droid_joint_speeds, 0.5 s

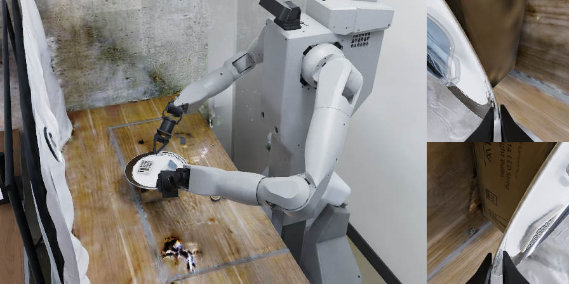R joints 5 -52 18 104 73 28 21, 529 -277 104, 58 47 -66, 18 72 67, 10. L joints 46 40 -77 -92 -64 -21 20, 584 -27 110, 34 -66 -67, 16 74 -66, 6. Camera 899 1429 1337, -29 -77 -56, -94 35 0

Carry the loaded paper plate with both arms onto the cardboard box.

[0.00, 0.00, 0.00, 0.00, 0.00, 0.00, 0.00, 0.91, 0.00, 0.00, 0.00, 0.00, -0.01, 0.00, -0.02, 0.96]
